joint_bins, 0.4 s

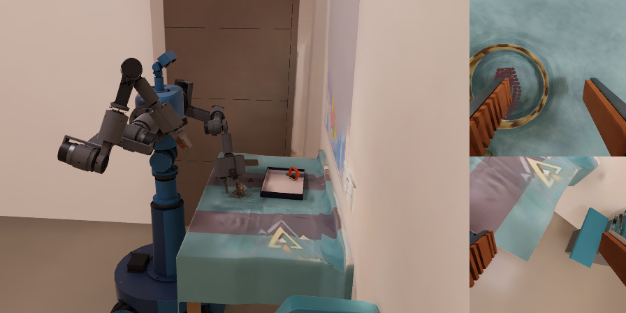R joints 74 -2 -113 106 126 -9, 217 -487 382, 57 0 -82, 48 -81 33, 68. L joints 9 114 -58 -75 75 -23, 330 -75 34, 14 -23 -96, -87 -49 -1, 46. Camera 517 -1776 818, -10 93 -34, 99 10 0

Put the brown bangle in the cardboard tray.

128 128 128 128 128 128 255 128 128 130 126 128 130 153
